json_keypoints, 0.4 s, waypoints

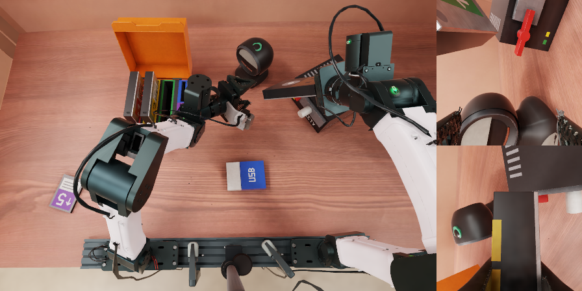R 385 -206 233, 58 9 -81, -77 -24 -59, 26. L 433 -51 117, 47 -83 -29, -34 14 -93, 72. Camera 58 28 787, 31 1 -95, -1 -100 -2
{"right": {"points": [315.1, -217.7, 330.4, 402.7, -200.9, 246.9, 367.0, -212.0, 219.9]}, "left": {"points": [376.7, 48.7, 152.2, 417.2, -45.0, 74.1, 448.6, -57.6, 159.7]}}

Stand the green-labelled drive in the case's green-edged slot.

{"right": {"points": [315.2, -215.5, 325.5, 391.5, -201.4, 233.4, 376.0, -206.6, 221.9]}, "left": {"points": [341.6, 61.4, 253.0, 377.7, -44.4, 189.5, 436.2, -25.4, 258.0]}}
